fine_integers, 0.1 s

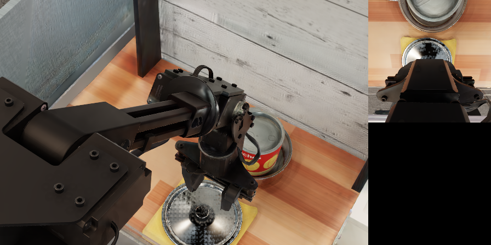R 260 13 62, 0 0 -100, 6 -100 0, 34. Camera 2 -137 628, 45 33 -83, 59 -80 0
25962,1302,6242,-31387,-916,35,3403

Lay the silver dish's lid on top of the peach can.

25460,1590,5355,-31405,-770,229,3482
